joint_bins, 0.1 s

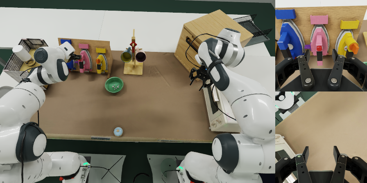R joints -21 -7 16 -109 12 84 -146, 439 -362 275, -29 18 -94, 62 78 -4, 58. L joints 0 -8 -2 -129 -13 162 17, 650 413 263, 66 -4 -75, -7 -100 -1, 57. Camera -28 -24 1046, 48 1 -88, 3 -100 1

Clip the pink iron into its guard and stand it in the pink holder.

128 128 128 128 128 128 128 170 128 119 128 122 128 125 128 169
